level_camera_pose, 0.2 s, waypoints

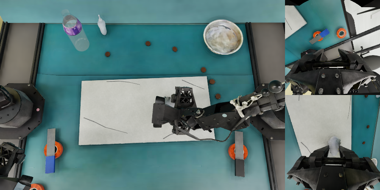R 98 744 187, -29 87 40, 6 -40 92, 34. L -369 649 -26, -1 100 0, -43 -1 -90, 61. Camera 792, -1 96 29, 100 1 0
R524686297471587540506460592034 L408662243499600500457499410061

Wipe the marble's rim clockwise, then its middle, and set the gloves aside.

R538691298478589541506460591000
